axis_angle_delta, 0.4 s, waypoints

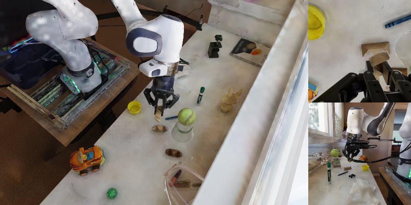R 446 -4 93, 15 -39 -91, 93 36 -1, 22. Camera 665 -355 745, -33 47 -82, 82 57 0

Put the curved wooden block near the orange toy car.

position: -2.3 -14.5 -1.2; rotation: 0.03 -0.01 -1.00 10.5; gripper: 0.0
